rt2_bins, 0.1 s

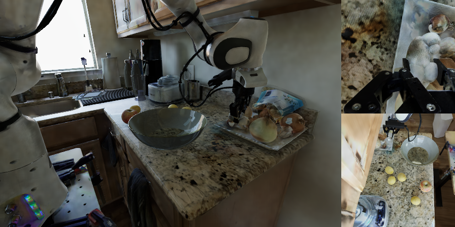R 674 -126 88, 20 15 -97, 96 16 22, 40. Camera 112 -474 348, 52 77 -36, 82 -57 -3

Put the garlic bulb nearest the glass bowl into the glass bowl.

0 108 136 141 125 128 133 255
